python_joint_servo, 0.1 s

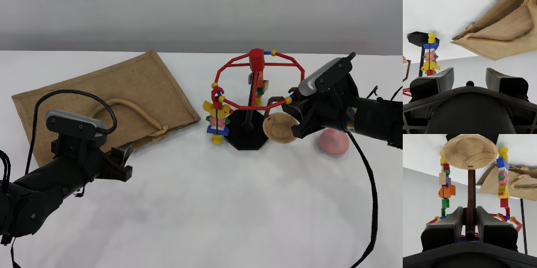R joints -1 102 -47 -74 -32 48, 404 -150 190, 61 58 -55, -69 73 0, 18. L joints -24 83 -20 -4 -25 4, 312 179 183, 77 -30 -56, 36 93 -1, 49. Camera 4 1 698, 54 4 -84, 3 -100 -2
right.servo_j([-0.024, 1.780, -0.823, -1.298, -0.554, 0.842])
right.gripper.move(0.018)
left.servo_j([-0.418, 1.442, -0.356, -0.069, -0.430, 0.078])
left.gripper.move(0.049)

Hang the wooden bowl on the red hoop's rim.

right.servo_j([-0.025, 1.807, -0.824, -1.259, -0.556, 0.791])
right.gripper.move(0.000)
left.gripper.move(0.050)
